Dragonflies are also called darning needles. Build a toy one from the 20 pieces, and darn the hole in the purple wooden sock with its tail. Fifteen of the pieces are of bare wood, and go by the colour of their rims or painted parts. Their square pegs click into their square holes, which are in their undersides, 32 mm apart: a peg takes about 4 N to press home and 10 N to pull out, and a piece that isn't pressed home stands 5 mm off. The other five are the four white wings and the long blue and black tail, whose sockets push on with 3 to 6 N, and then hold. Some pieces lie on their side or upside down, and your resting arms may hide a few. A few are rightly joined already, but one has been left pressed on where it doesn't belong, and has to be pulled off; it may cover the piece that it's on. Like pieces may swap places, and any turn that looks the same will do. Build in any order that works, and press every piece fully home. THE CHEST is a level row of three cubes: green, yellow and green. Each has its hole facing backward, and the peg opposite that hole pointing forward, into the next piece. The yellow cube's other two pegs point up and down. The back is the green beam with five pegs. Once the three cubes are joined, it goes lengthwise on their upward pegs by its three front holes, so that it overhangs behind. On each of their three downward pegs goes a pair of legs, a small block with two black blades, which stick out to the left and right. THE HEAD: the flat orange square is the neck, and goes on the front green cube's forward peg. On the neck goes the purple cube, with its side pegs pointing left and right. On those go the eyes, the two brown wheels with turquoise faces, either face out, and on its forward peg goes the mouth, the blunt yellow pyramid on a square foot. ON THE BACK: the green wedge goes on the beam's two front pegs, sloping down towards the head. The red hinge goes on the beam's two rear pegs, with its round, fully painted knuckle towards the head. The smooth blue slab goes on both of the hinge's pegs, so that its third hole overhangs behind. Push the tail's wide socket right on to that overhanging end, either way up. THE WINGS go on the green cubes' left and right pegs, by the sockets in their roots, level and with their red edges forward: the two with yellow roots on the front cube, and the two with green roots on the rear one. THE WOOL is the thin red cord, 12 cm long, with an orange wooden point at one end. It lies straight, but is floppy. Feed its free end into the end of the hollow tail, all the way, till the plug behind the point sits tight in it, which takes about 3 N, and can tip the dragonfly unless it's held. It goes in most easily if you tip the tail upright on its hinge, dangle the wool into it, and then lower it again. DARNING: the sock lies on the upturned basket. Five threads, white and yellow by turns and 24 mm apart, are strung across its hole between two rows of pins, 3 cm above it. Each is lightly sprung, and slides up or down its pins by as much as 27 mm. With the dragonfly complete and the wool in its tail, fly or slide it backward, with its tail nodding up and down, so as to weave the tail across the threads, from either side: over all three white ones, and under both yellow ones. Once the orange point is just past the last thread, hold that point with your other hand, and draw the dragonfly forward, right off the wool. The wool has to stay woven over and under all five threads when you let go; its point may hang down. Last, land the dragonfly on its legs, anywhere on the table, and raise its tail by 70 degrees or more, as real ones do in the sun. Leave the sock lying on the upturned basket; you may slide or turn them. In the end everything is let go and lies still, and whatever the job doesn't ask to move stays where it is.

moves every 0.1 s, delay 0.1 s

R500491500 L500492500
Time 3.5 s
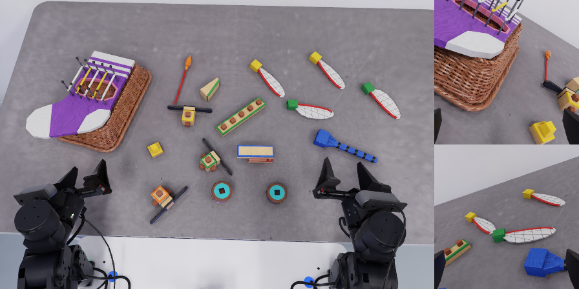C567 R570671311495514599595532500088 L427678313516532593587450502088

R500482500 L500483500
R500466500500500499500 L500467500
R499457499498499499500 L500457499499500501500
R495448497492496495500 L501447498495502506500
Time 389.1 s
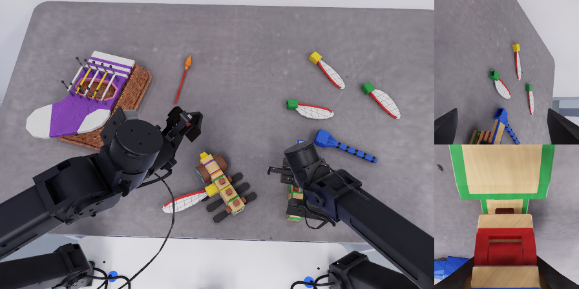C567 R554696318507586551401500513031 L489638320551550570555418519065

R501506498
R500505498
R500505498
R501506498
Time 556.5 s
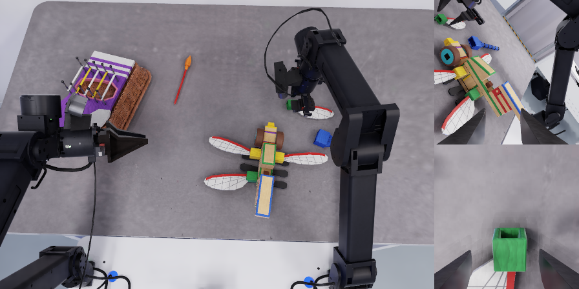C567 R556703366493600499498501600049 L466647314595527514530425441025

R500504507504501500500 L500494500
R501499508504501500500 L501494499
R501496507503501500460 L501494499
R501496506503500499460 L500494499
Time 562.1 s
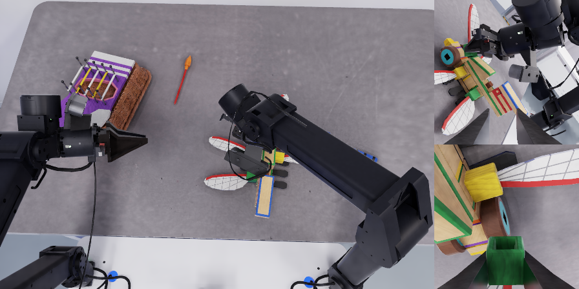C567 R523681331509591539405496532024 L466647314595527514530425441019

R472502471512472490490 L500494499
R472503470513472490490 L501494499
R472505470514472490490 L501494499
R471507470514472490490 L500494499
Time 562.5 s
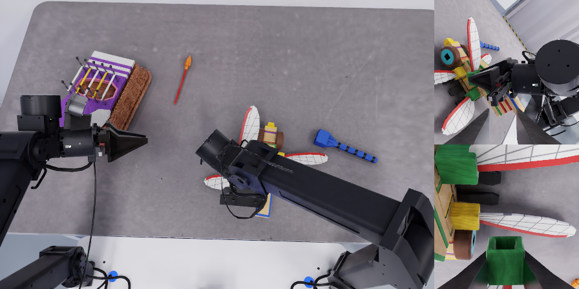C567 R511684316502583556401508492024 L466647314595527514530425441019

R470508470514473490490 L502498500501504501500
R469508470514473490490 L505502499501508503500
R472507473513476492490 L508510499500514508500
R475506477511479492490 L511515498500518511500
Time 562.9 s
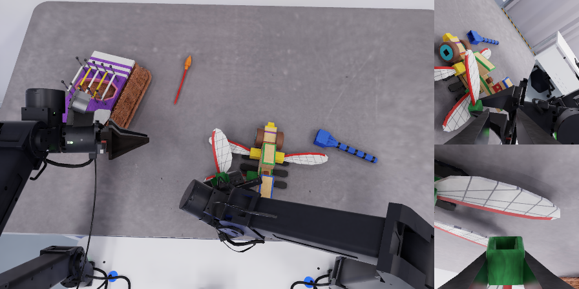C567 R501688305492575566409521465024 L468648315594533505529426439019

R481504483509484494490 L513521497499523515500
R485503487508487495490 L514523497499526517500
R490502492506491496490 L514525497498527517500
R493501494505494497490 L513525497498527517500
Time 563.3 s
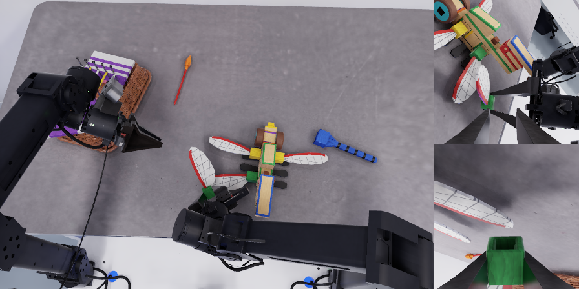C567 R495690300484570570418530451024 L474658316582552475524430432019

R496500498503497498490 L512521497498523516500
R498500500502498498490 L510518497497520514500
L509515496497515510500
L508514495497512508500
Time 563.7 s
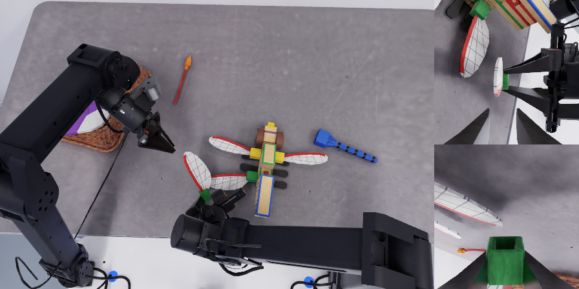C567 R494690299483569570420532449024 L479667315558566453517433428019

L508509494498506504500
L507507494
L504503497
L503499499
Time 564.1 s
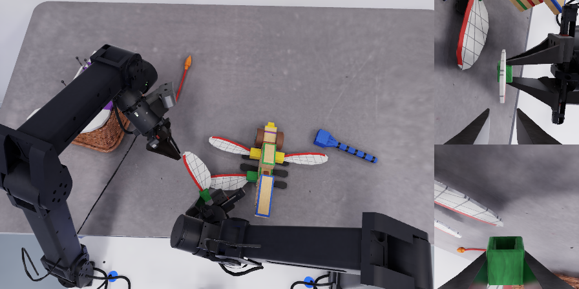C567 R494690299483569571420533450024 L480670313554567450516433428019

L502497500
L502497499
L502497499
L502497499
L502496500
L502496499
L502497499
L501497499
L501497499
L502497500
L502497500
L502497500
L501497499
L501497499
L501498499
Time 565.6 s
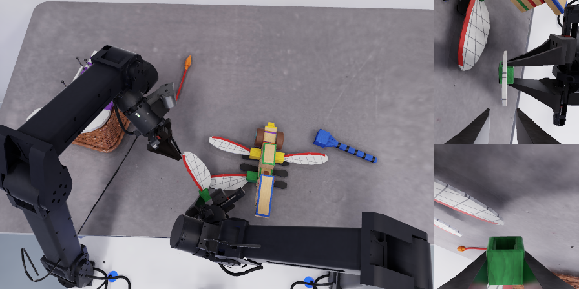C567 R494690299483568571420533450024 L481670313554567450517433428019

L502498499
L501497500
L501497500
L501497499
L501498499
L501498499
L501498500
L502497500
L504499497499500499500
L506502495498500498500
L509505492497501498500
L512506490497501497500
L512507491498500498500
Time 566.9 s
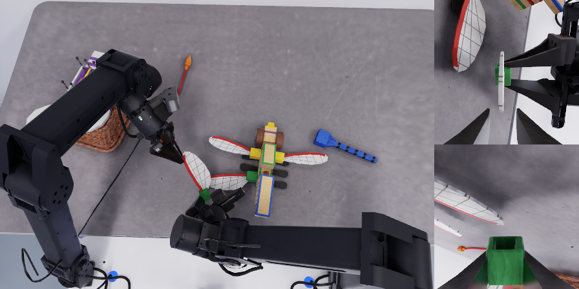C567 R494690299483568571420533450024 L483672310554566447515431429019

L510506494
L509505496
L508505495
L508504495
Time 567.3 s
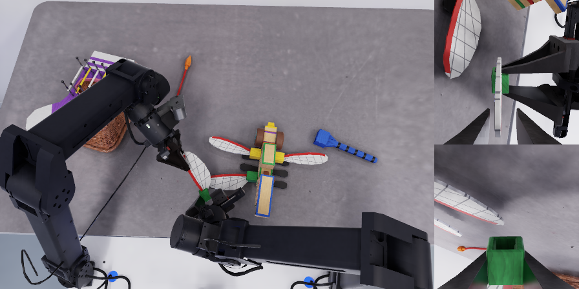C567 R494690299483568571420533450024 L486676308553566447515431429019

L507503496
L506501498
L505501498
L506502497
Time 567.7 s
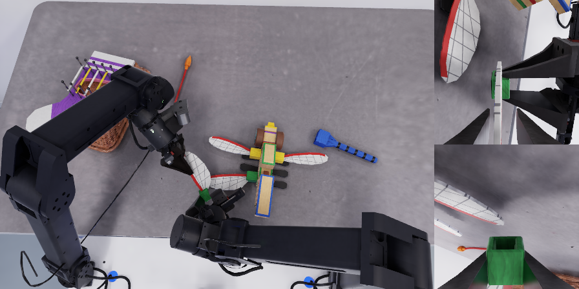C567 R494690299483568571420533450024 L487678307554566447515431429019

L507502496
L505501497
L503499499
L502498500
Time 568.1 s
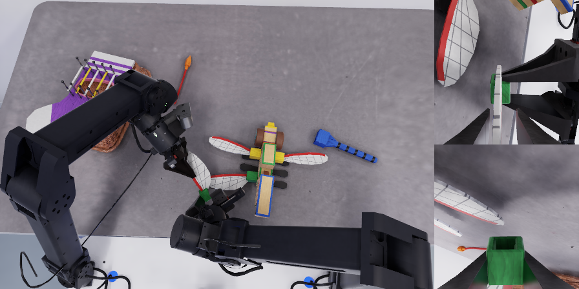C567 R494690299483568571420533450024 L488679306554566447515431429019

L502497500499499498482
L502497500499499498482
L502497500499499498494
L503496499
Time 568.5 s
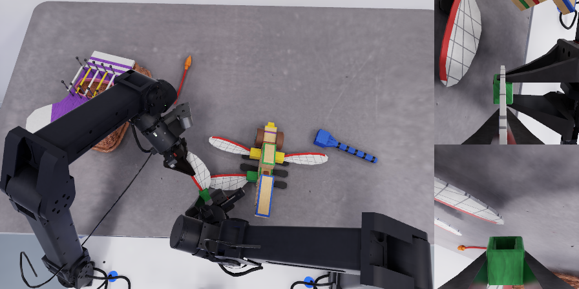C567 R494690299483568571420533450024 L488679306554566448515431429003

L503496499
L503496499
L502496499
L503496499
L503497499
L502497499
L502496499
L503496499
L503497499
L502497499
L502497499
L502497499
L503497499
L502497499
L502497499
L503497499
L503497499
L503497498
L503497498
L502497499
L502496499
L503496498
L503496498
L502497499
L502497499
L502496499
L502496498
R500500500500500501515 L503496499
R501500500500500500515 L502497499
R500499500500500500511 L502497499
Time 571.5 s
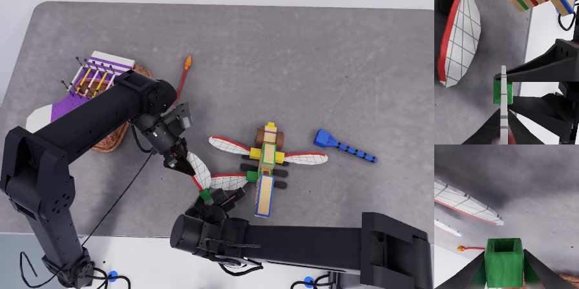C567 R494690299483569570420532449036 L489678306556564447514430430003

R500497500
R500497500
R500497501
R500497501
R501493497
R502489493
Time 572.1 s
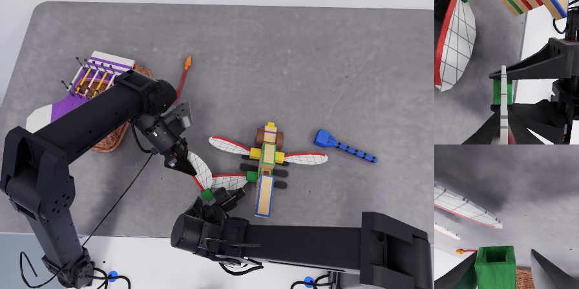C567 R495690299483570570420532449037 L489678306556564447514430430003

R502486488
R503484487
R504485489
R504486491
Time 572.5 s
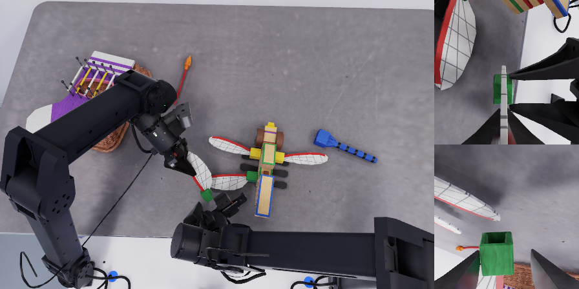C567 R495686294482570569420531448037 L489678305555564447514430430003

R501481495
R498475499
R499460502503502501520
R501450502502502501520
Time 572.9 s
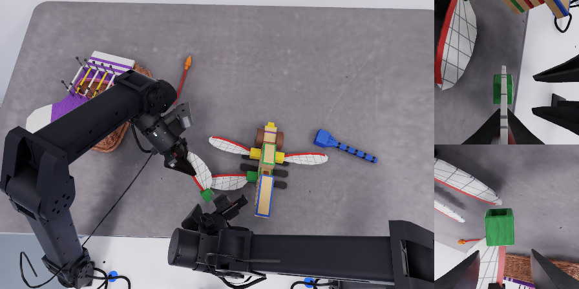C567 R494675293482570569419529449051 L489678306555564447514430430003

R507450507498511506510
R513458511494519510500
R516475513492524513500
R516487511491525515500
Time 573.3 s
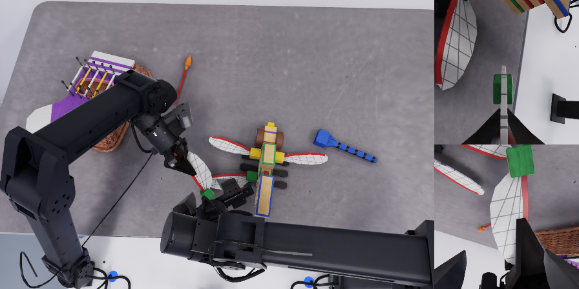C567 R497661296487572568408516464057 L489678306555564447514430430003

R514496511491526516500
R511499511492526516500
R510501511492526515500
R510501510493527516500
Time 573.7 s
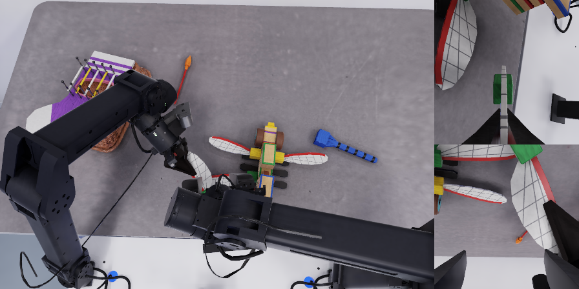C567 R502661301493578562400495496057 L489678306555564447514430430003

R511501510493528516500
R510501509493528515500
R510500509494528515500
R510500508494528514500
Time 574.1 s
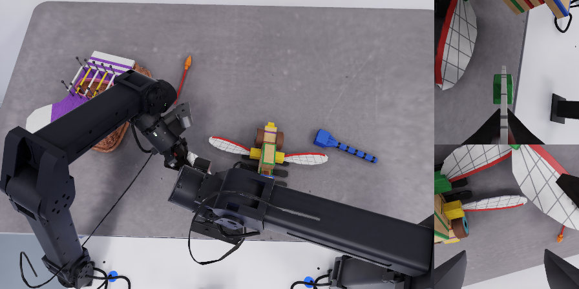C567 R506662305500583556410475536057 L489678306555564447514430430003

R511500508495528514500
R511501508495529514500
R510500507495529513500
R510500507495529513500
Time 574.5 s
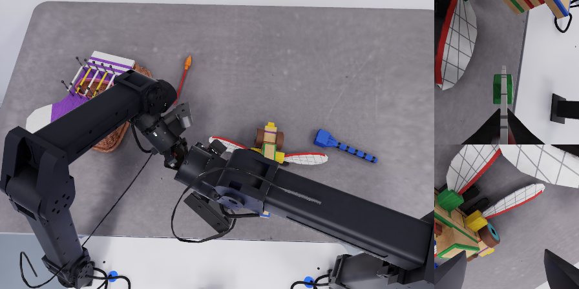C567 R510663307504587549434466567057 L489678306555564447514430430003

R510500506495530513500 L501499501501496499498
R510499506496530512500 L502497501502493498498
R510499506496530512500 L504494503503486497498
R511499506496530511500 L506492505504480495498
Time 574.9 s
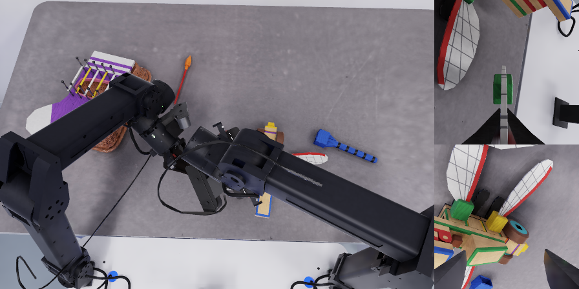C567 R514663310508591541470463588057 L489677305562566456521433429003

R510499506497530511500 L508489508505474493498
R510499505497531510500 L510487510506471491498
R510498504497531510500 L511486512507470491498
R510498504497531510500 L511486513508470491498
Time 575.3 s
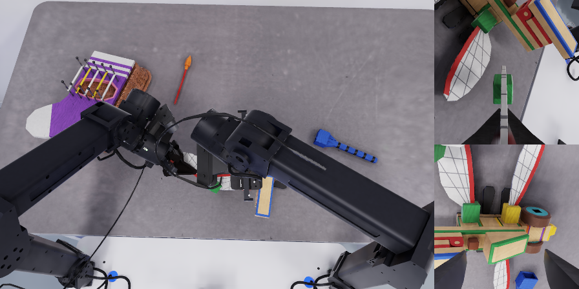C567 R518663312510594532511467594057 L491673307577562487539437433003

R509498504497531509500 L510487514508469492498
R509498505497531508500 L509485515508469491498
R510498504497531508500 L508484515508469491498
R510497504497531508500 L507483515509468491498
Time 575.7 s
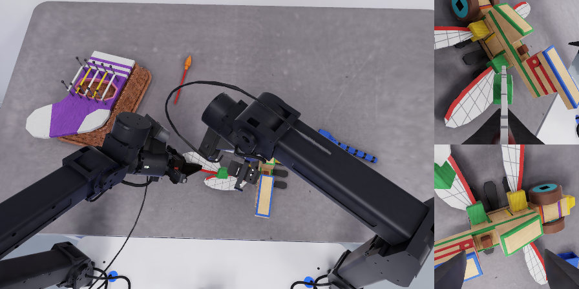C567 R521663313510596525545474585057 L493670309581556517554439442003

R510497504497531507500 L507483515509468490498
R509497504497532506500 L505482515509467490498
R509497503497532506500 L504481515509467490498
R509497503497531505500 L502480515509467490498
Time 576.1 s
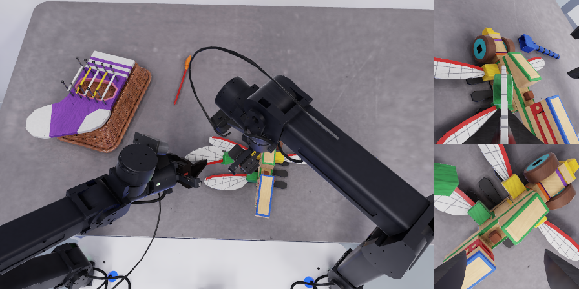C567 R524662314509598515577483562057 L497666311573546551568439458003

R510497504497531505500 L501481516509467490498
R510497504497532504500 L501483516509467490498
R509499504497532504500 L500482516509467489498
R509502503496531503500 L500480514510467488498
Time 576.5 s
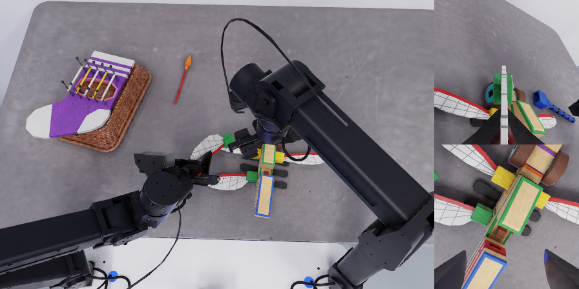C567 R528661316505600506597493522057 L499661316547531582575436481003

R508513505496531503500 L499482512509471489498
R508522506496532503500 L498486511508475491498
R505535506498523502500 L498491514506481493498
R502544506501513500500 L499495517505486494498
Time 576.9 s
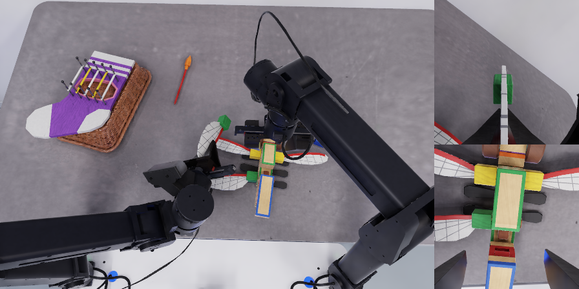C567 R531669317503600497599497490057 L500657320527521594573432494003

R500539504503505500500 L499498516503492496498
R500529504504502500500 L499499513501495497498
R501517504504501500500 L499499507501497498498
R501512503503500499500 L500499503
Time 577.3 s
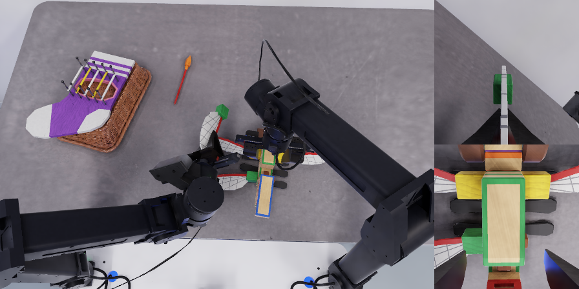C567 R531683316502600497599497485057 L500657325521518596571430498003

R501505503
R501501503
R501499503
R501499503
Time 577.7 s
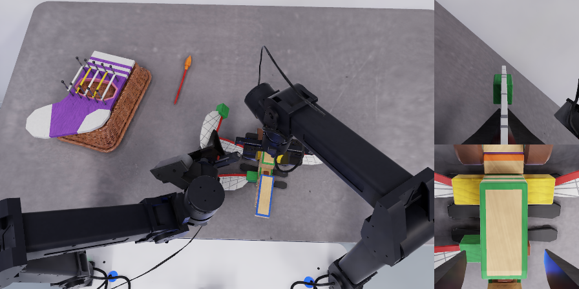C567 R531684317502600497599498485057 L500657325521518596571430498003

R502499502
R502499502
R502499502
R502499502
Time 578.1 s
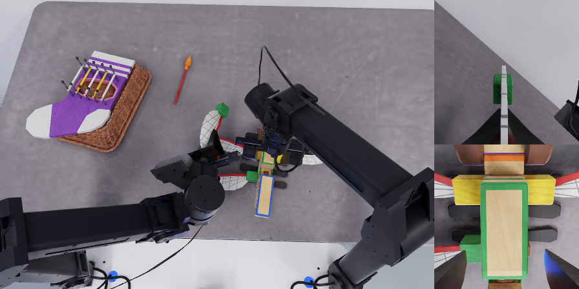C567 R531684317502600497599498485057 L500657325521518596571429498003

R502499502
R501499502
hold
hold
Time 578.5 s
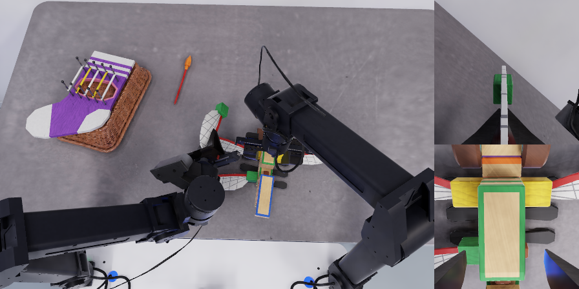C567 R531684317503600499599497485057 L500657325520518596571429498003

hold
R499503500
R499507500
R499513499
R499516498501501500500
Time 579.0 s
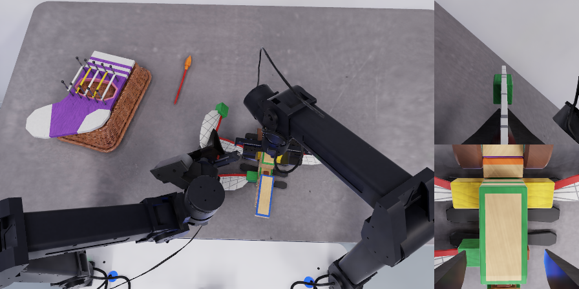C567 R531686317503600499599497485057 L500657325520518596571429498003

R499516499
R500513500
R500515501
R500520501
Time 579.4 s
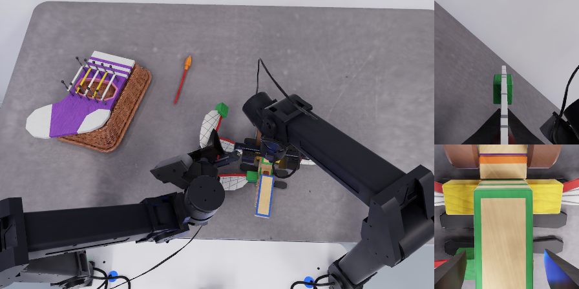C567 R531691316503600500599497485057 L500657325520518596571429498003

R500519501
R500516501
R500509501
R501504501
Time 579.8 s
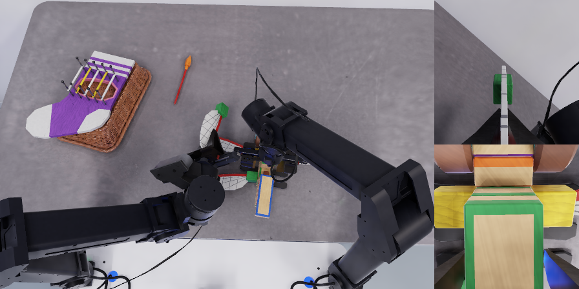C567 R531697317503600500599497485057 L500657325520518596571429498003

R501502500500500500460
R501502500499500500460
R501501500499500500473
R501501500499501499485
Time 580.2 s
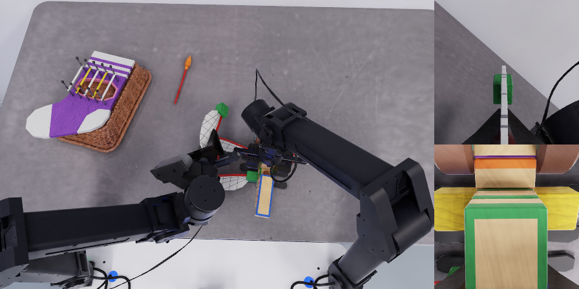C567 R531697317503600500599498485031 L500657325520518596571429498003

R501501500500501500485
R501501500500500500485
R501499500
R501497500
R501490500
R501484500
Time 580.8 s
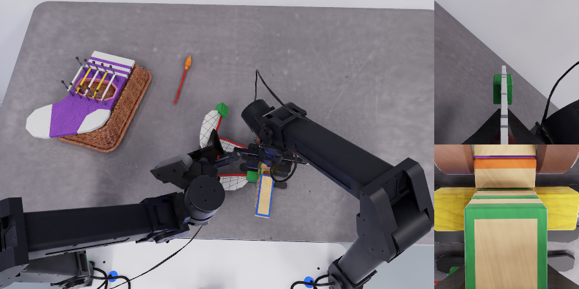C567 R531697316503600500599497485031 L500657325520518596571429498003

R501478501
R501476500
R501484500
R501492499
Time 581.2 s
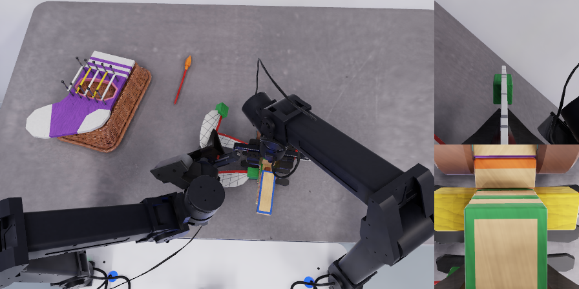C567 R531690317503600500599497485031 L500657325520518596571429498003

R501497500
R501497501
R500497501
R500497501
R500497501
R500497501
R500497501
R500498501
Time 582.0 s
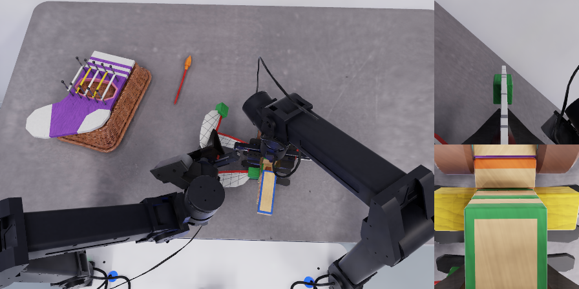C567 R531689316503600500599497485031 L500657325520518596571429498003

hold
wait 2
L493501499498502503498
L487502498496504506498
L477504495491508511498
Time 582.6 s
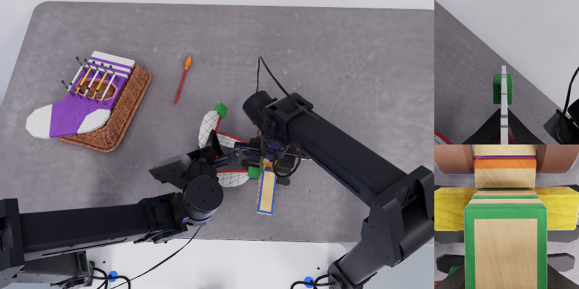C567 R531689317503600500599497485031 L496657324522521595573432498003

L470507493488511515498
L462510491485514519498
L457514490483515522498
L455514489482516523498
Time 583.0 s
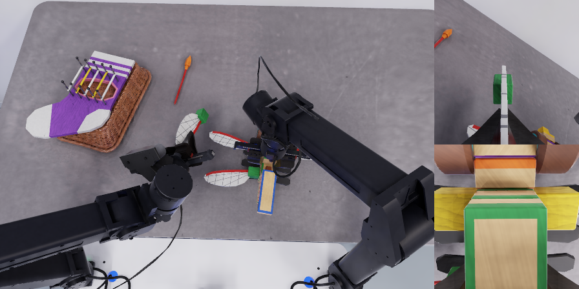C567 R531689317503600500599497485031 L483658323528539587584445498003

L455514488482517523498
L455512487482518523498
L455511486482518522498
L455510485482518522498
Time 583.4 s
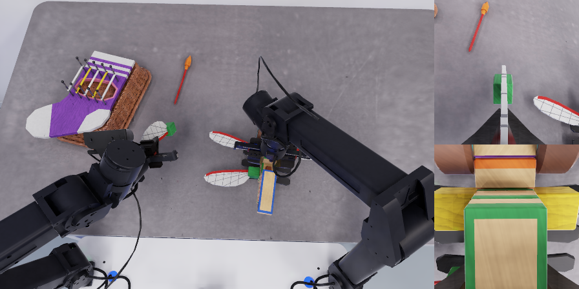C567 R531689317503600500599497484031 L462661320527568568595472490003

L455509485482519522498
L461508486484518519498
L466508487486516516498
L475506489490513512498
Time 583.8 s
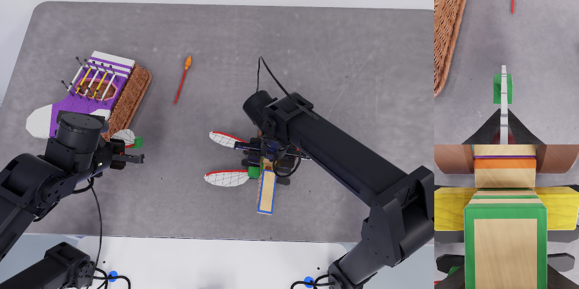C567 R531689317503600500599497484031 L448664318520584551597490479003

L481503491492511509498
L488501494495508506498
L493501495496506504498
L498500497498503502498
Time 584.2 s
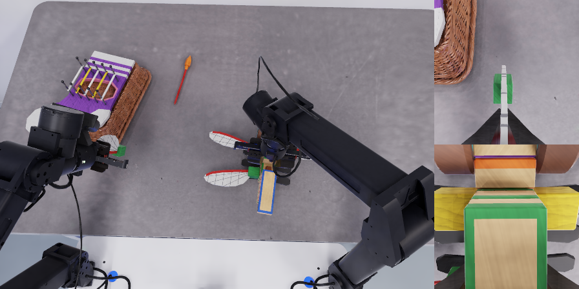C567 R531689317503600500599497484031 L441665316514589542596498471003

L501499498
L502499499
L502498499
L502498499
L502499499
L502499499
L502499499
L502499499
L502499499
L502499499
L501499499
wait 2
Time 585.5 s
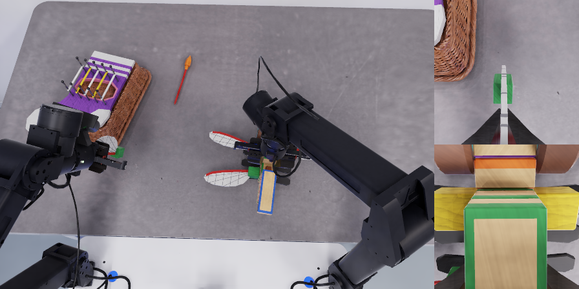C567 R531689317503600500599497484031 L441665316515590542595498470003

hold
R499498503498504501490
R497497506497508503490
R493496511494515505490
R490495513491519507490
